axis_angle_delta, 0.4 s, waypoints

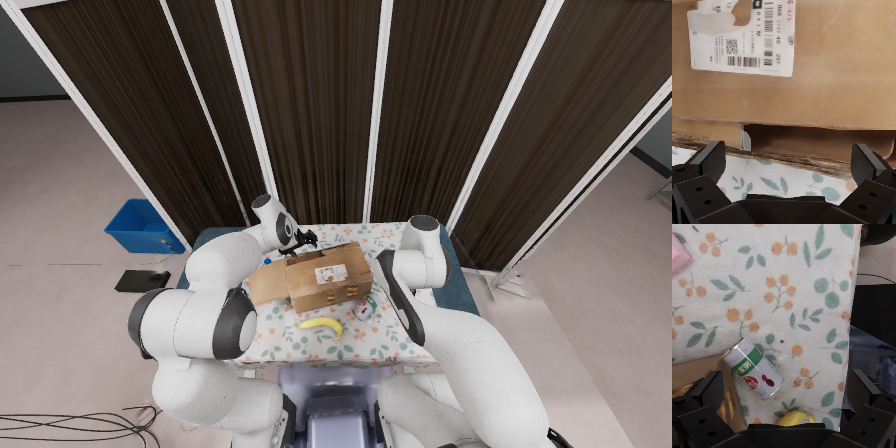R 323 -245 314, -1 0 -100, -100 -2 1, 85. L 530 104 247, 7 -33 -94, -21 92 -33, 85. Camera -105 -25 1141, 66 0 -76, -2 -100 -2

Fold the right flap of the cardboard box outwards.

left position: 3.6 -7.4 -1.0; rotation: -0.97 -0.23 0.02 13.0
